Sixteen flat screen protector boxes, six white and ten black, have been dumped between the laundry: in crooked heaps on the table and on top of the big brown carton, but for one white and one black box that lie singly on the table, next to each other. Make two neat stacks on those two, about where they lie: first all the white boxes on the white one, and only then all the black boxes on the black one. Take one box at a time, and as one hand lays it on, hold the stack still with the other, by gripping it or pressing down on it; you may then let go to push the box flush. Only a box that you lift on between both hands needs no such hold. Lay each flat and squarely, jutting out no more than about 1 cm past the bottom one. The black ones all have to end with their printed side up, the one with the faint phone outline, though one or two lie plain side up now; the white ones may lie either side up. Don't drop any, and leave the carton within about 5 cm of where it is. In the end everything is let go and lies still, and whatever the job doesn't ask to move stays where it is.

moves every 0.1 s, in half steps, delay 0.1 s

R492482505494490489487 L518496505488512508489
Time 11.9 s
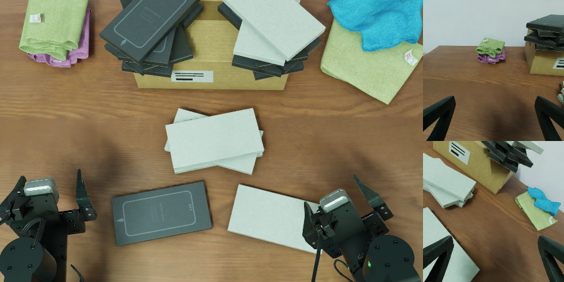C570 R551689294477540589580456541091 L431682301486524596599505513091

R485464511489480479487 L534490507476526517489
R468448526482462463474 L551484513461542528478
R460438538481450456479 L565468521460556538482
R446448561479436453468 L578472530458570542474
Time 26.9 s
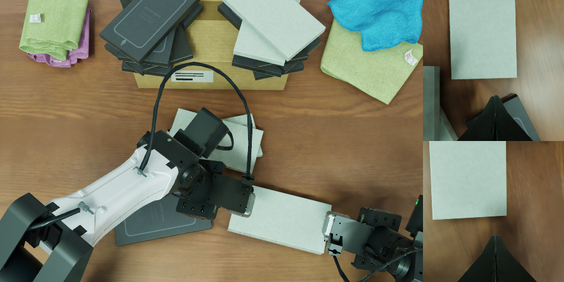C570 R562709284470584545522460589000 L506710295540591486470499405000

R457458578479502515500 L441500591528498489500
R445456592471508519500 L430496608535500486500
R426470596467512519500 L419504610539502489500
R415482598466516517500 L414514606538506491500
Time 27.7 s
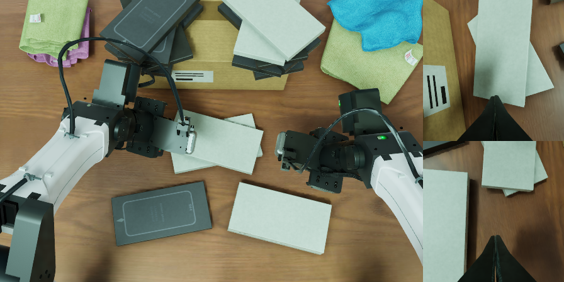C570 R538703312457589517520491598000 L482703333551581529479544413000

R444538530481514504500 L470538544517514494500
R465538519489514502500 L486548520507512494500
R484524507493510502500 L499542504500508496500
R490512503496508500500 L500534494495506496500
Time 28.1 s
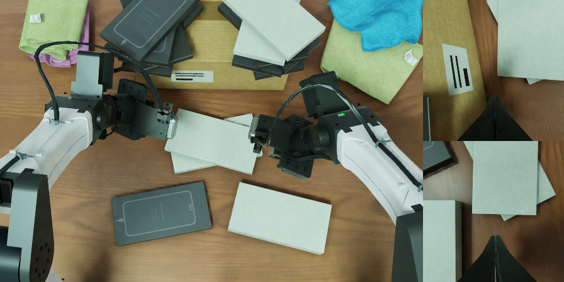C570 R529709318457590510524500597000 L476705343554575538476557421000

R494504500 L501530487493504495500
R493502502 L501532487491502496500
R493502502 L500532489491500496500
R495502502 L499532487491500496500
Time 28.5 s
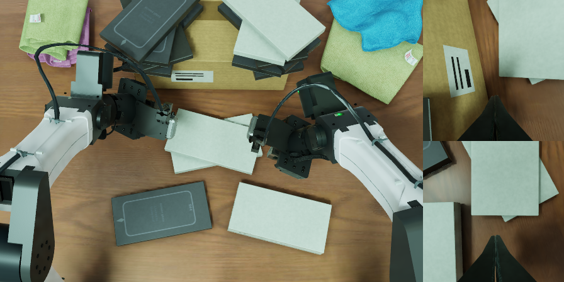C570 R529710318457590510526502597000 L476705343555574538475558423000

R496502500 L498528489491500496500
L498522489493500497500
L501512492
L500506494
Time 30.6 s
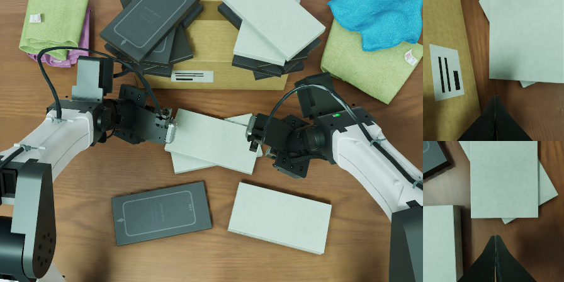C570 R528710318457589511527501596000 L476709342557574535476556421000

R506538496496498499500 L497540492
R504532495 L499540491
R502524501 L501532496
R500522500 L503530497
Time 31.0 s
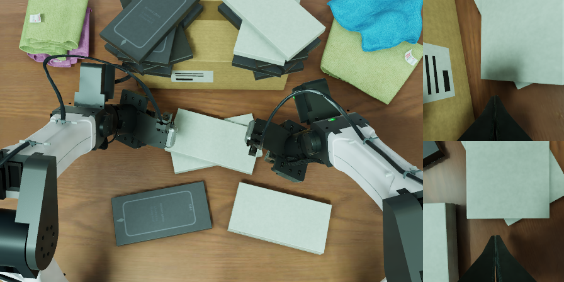C570 R528716318457590510527502596000 L476714341557575535476556421000

R501518498 L504526495497500501500
R498514499 L507522494
R495512502502498501500 L510520495
R495512502 L512520496
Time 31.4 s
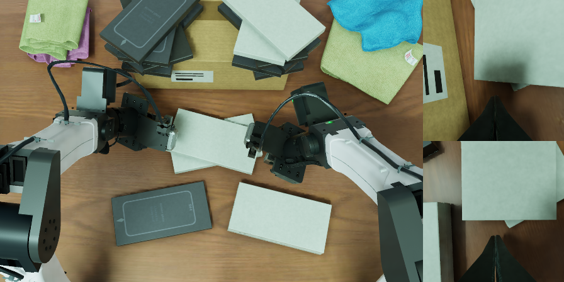C570 R528719318457590510527502596000 L476717341557574536476556421000

R493510502 L512518496
R490506503 L514514492
R492502503 L513508494
R496498505 L511508494
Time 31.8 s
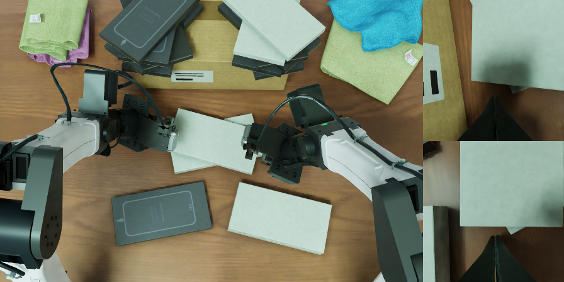C570 R527721318457590510525502597000 L476718341557574536476556421000

R497496507 L510506497
R499496508 L508506497
R499494508 L508506497
R499494508 L510506497
R499494508 L508506497
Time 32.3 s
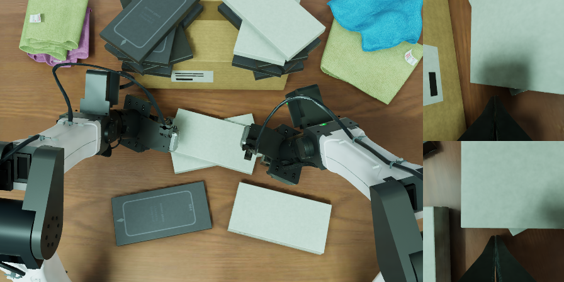C570 R527721318457590509525502597000 L477718341557574535476556420000

R499494508 L503504499
R499494508
R500496506
R499498504
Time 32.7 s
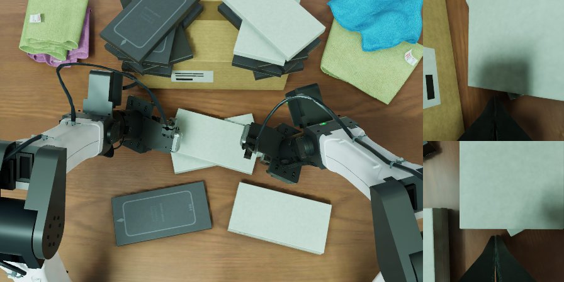C570 R526721318457590510526502597000 L478719341556575535476555420000

R499498502
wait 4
R496502500 L505500498
R491502501 L512500496
R483502504 L518500492
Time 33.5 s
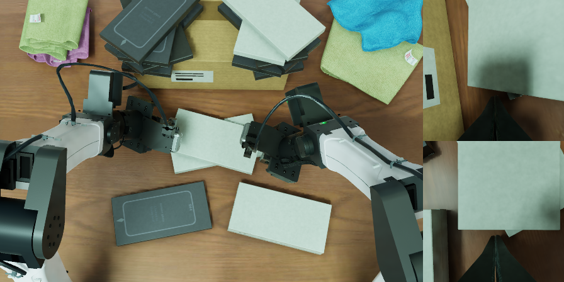C570 R526720319457590510526502597000 L478719341556575535476555420000

R477500508501498503500 L521500489501502498500
R475500510502498505500 L524500483500504496500
R468496511503496510500 L531500476497508492500
R462490509504494512500 L537496471495512490500
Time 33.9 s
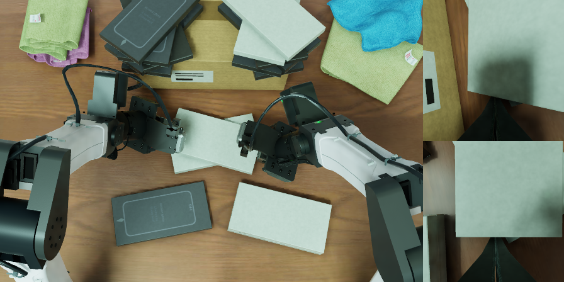C570 R525721319458590510527502596000 L479719341555575536476555420000

R458486508505492515500 L543492467496514488500
R461482506505492515500 L543490467496514488500
R462480505503490514500 L543490467496514488500
R462456505505490515500 L544464476499516487500
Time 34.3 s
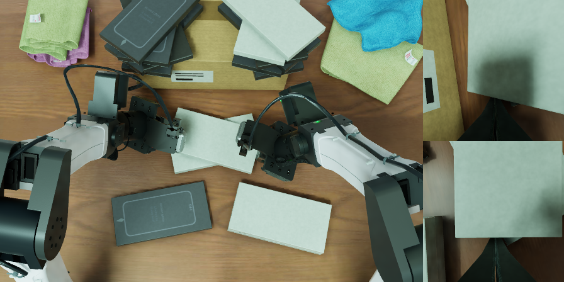C570 R525721320458590510527502596000 L479720341555575536477555420000

R462434505507490516500 L546442486501516485500
R473418503509492516500 L553420484503516486500
R483404504512492518500 L558404484506514485500
R501414487512492518500 L572408470508514484500
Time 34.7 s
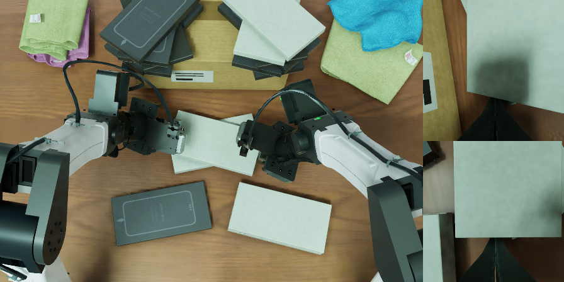C570 R525718318459591507527505596000 L479718339554578533476552418000

R515432472511492517500 L582424450506514483500
R522452453506490517500 L584446432500514483500
R528468438504488519500 L590462417496512483500
R533472436504486519500 L594464416496510483500
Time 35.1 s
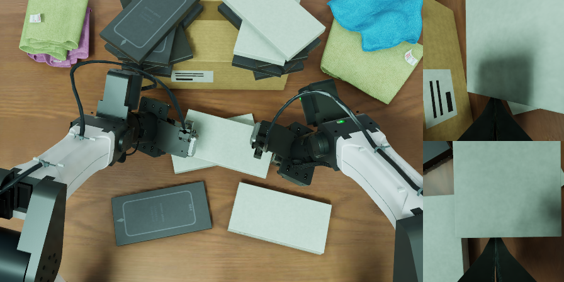C570 R532711313459591509528503596000 L486710334554577535475554420000

R529470441505486519500 L592460422498510484500
R529470442507486520500 L590458423499508485500
R529476441509486521500 L590462423499508485500
R525478441508486523500 L586464426498508484500
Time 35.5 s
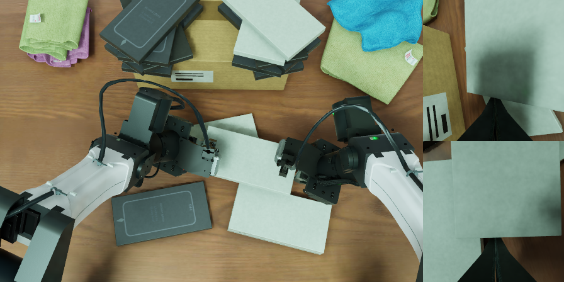C570 R543709304460591508529504596000 L497709325554577534475554420000

R522484444508484523500 L584470427497506486500
R518488449508484523500 L578472432497506486500
R510490452508486523500 L571474438499506487500
R502490462511486521500 L561472447499506485500
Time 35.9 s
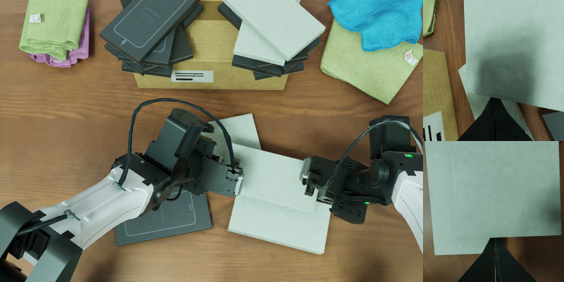C570 R552709296459591507528505596000 L506709316554577534475553419000

R493490469511486521500 L554476454499506485500
R487492473508488523500 L548478459499508487500
R482492476508490523500 L545478462499508487500
R479492477508490523500 L542480465499508487500
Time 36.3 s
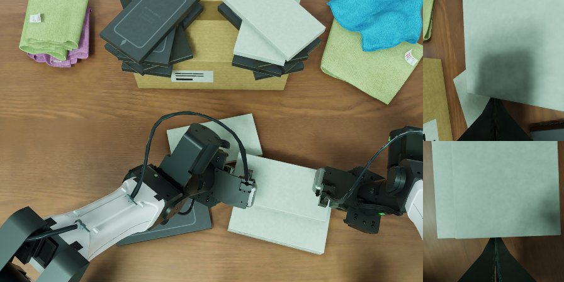C570 R557709292460591508526503596000 L511710311553577535476553419000

R478490479507492522500 L541480466497510486500
R477492481507492522500 L540482468497510486500
R477492481507494522500 L540484468499512487500
R476492480507494522500 L540486468498512489500
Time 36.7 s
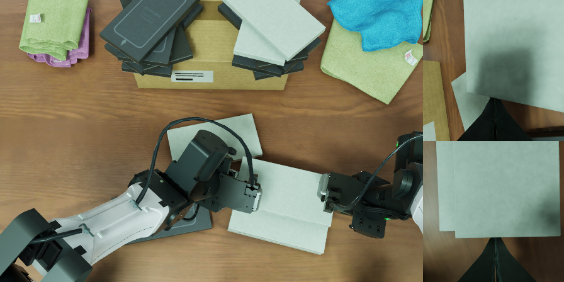C570 R559710290459591508524503597000 L513710310553577536477553419000

R472492485507494522500 L535486471496512488500
R468490488507494522500 L532486474496512488500
R468490490507496522500 L529486475496512488500
R468490490504496523500 L529486475498512489500
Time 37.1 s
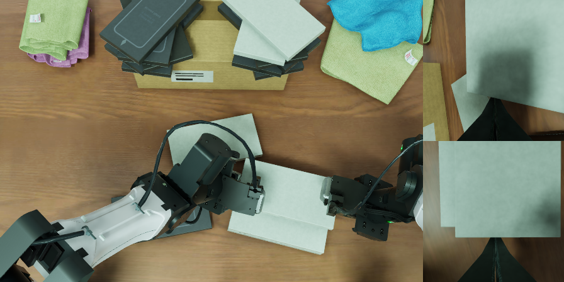C570 R560710289459591508523502597000 L514710309553577536478554419000

R468490490504496523500 L529486475498512489500
R467490491505496521500 L529486475497512490500
R467490496507498522500 L526486478497512490500
R467488496505498521500 L525484480497512490500
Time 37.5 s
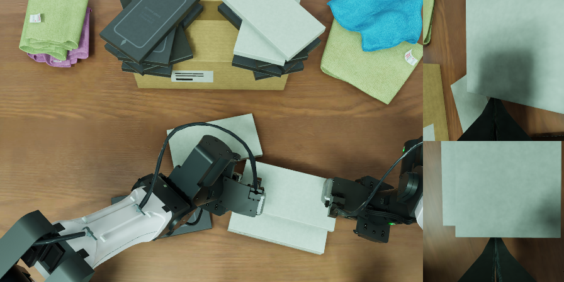C570 R560710288458591507523503597000 L514710308553577536478554419000

R467488498505498521500 L525484480495512490500
R468488499507498520500 L525484480497512490500
R468488499507498520500 L525484480497512490500
R461490485505496519500 L522480466498512489500
R455494472505494519500 L517474455499510487500
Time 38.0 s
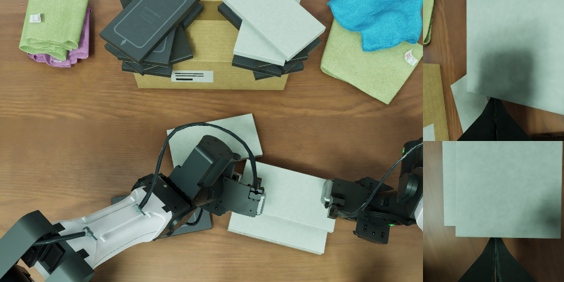C570 R560710288458591507523503597000 L514710308553577536478554419000

R456494475505494519500 L517472455501510485500
R457496479507494520500 L519468462502510484500
R458498482507494520500 L520470465502510484500
R458500482507494520500 L520476465501510485500
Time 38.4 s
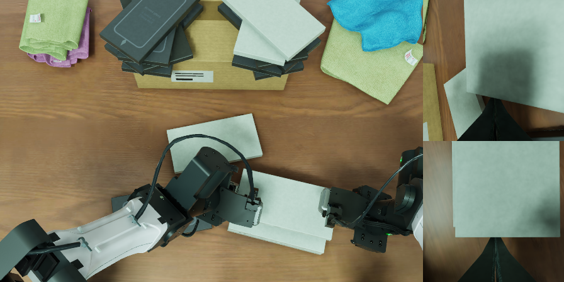C570 R559711284458591507523503597000 L512712303553577536477553418000

R458498486507492520500 L520474469501508485500
R461500489507492520500 L523472473501508485500
R461502491507494520500 L523472474501510485500
R461502491507494520500 L525474475501510485500
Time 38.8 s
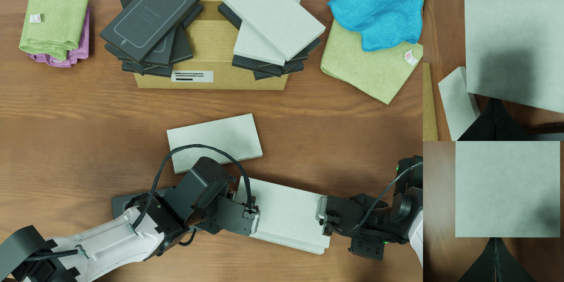C570 R558713281458591507522503597000 L511713300552577536478553418000

R461502489507494520500 L525474475501510485500
R464498493507494520500 L526472478501510485500
R465494497507494520500 L528468483501510485500
R465490502507494520500 L528464487502510484500
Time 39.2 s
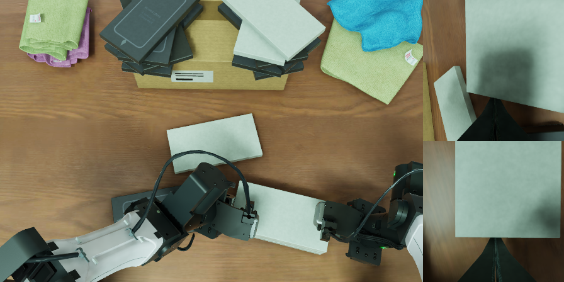C570 R557715279458590507522503598000 L511714299552578536478553418000

R465490502507496520500 L528464487502510484500
R465490502507496520500 L528464487502510484500
R465490502507496520500 L528464487502510484500
R465488502507496520500 L528466487502510484500
R465488502507496520500 L528466487501510485500
R466494500505496519500 L527476485501512487500
R465502497503496520500 L525486484498512489500
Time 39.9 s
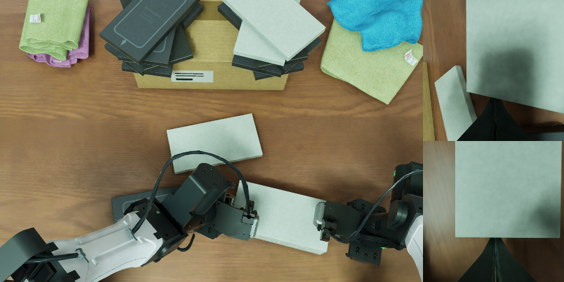C570 R557715280458591507522502598000 L511714299552577536478553418000

R465504497503496520500 L525488484498512489500
R465506497503496520500 L526492482498512489500
R465502497503496520500 L526494482498512489500
R465500495503496520500 L526492482497512490500
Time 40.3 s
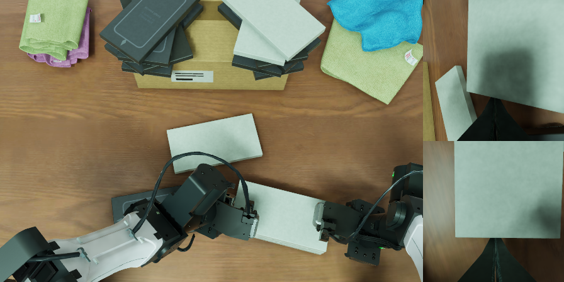C570 R557717280458591508522502598000 L511715299553577537479554418000

R481504493499498513500 L503498497500504496500
R500508489497502503500 L483504511503494503500
R510500495499502502500 L476500512502496501500
R520492503502500501500 L471494514
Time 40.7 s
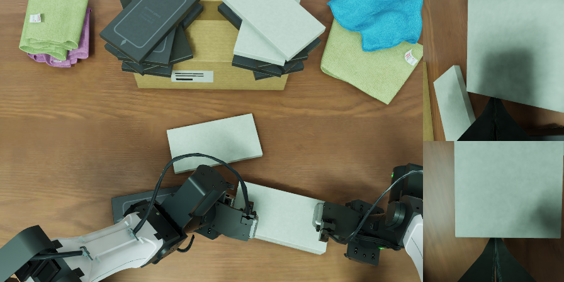C570 R557717280458591508522502598000 L510716299552577537479553418000

R524480505 L477470521505498498500
R526468506507498498500 L484444530510498495500
R518460503507498498500 L491434522510502495500
R511454498505496498500 L499434515510502497500
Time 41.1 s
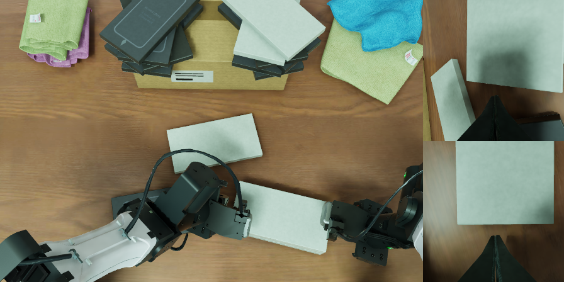C570 R560715279458590507523503597000 L507714299552578535479551417000

R508460501503496497500 L503442514508502497500
R507470503 L505452515510500497500
R508478501 L505458515508500497500
R506480500 L503460514507500498500
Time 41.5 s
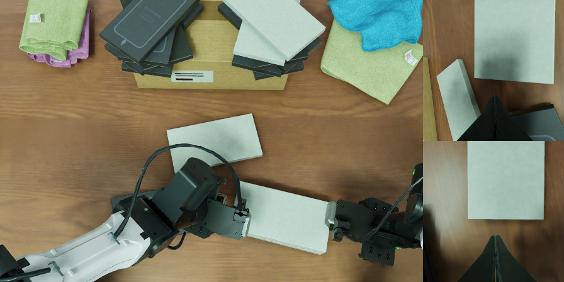C570 R560709278457590506522503598000 L507710298551579534478550416000

R507486503 L504462517510500497500
R507490503 L507462520511500494500
R507494503 L505466519510500495500
R507494503 L505468519510500495500
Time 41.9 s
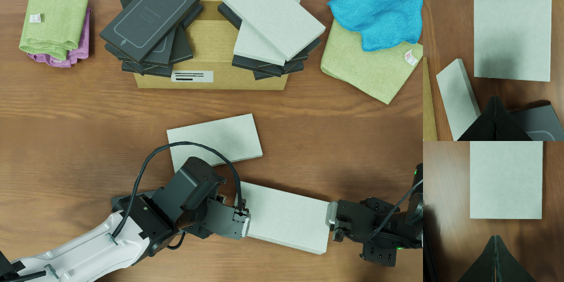C570 R560708278457590507521503598000 L506710298550580533477549416000

R507494503 L505468519510500495500
R507494503 L505468519510500495500
R506496500 L504472517510500497500
R504498500 L500484511507500498500
R504500500 L498494506
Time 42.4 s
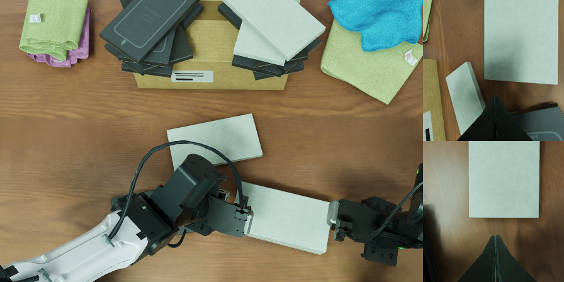C570 R561707279458590508521502598000 L508706299553577535478552418000

L496500505
L496502505
L497502503
L497502503
